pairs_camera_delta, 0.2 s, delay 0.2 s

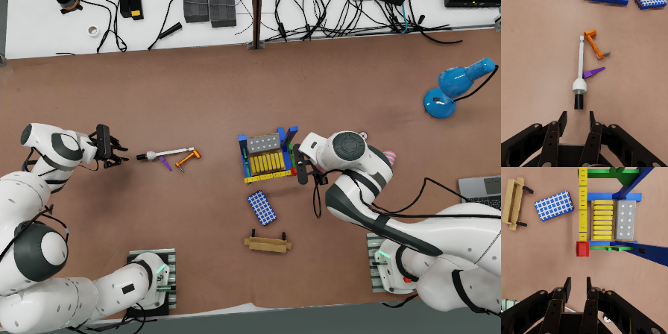R 222 1 952, 0 13 99, -18 -98 13, 29. L -520 -51 1125, 46 13 88, 19 95 -24, 41. Camera 1203, 0 -14 -99

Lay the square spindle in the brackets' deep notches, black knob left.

R: rotation rx=+0.0 ry=+0.1 rz=+0.0 grip=-1 | L: position x=+5 y=-3 z=+9 rotation rx=-0.2 ry=+0.7 rz=+0.7 grip=+1
